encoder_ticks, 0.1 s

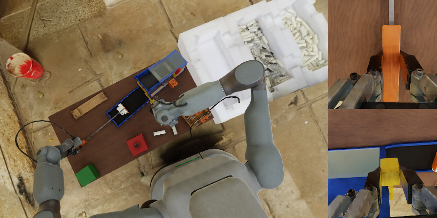R joints 27 72 -79 108 -31 9 -68, 422 50 330, 32 10 -94, -31 95 -1, 24. L joints -36 -14 111 -74 -29 2 48, 374 546 208, 5 -14 -99, -95 -31 -1, 20. Camera 275 58 1493, 8 -4 -100, -38 -92 0
2356,2865,1151,3272,1693,2155,1279,24,1637,1884,3310,1208,1717,2068,2600,20

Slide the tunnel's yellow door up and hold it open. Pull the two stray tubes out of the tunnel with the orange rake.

2356,2865,1151,3272,1693,2155,1279,0,1639,1886,3313,1217,1719,2059,2602,0
